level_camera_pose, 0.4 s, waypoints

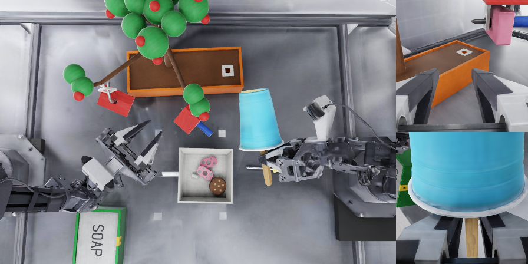R 157 709 44, -76 65 4, 62 70 35, 12. L -89 745 108, 68 -2 73, 73 -1 -68, 31. Camera 883, 2 99 14, 100 -2 0
R539677261424565504562570535012 L478686277568498573573499432031

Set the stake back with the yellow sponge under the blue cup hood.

R534678276416548524550553569000 L478686277568498573573499432032
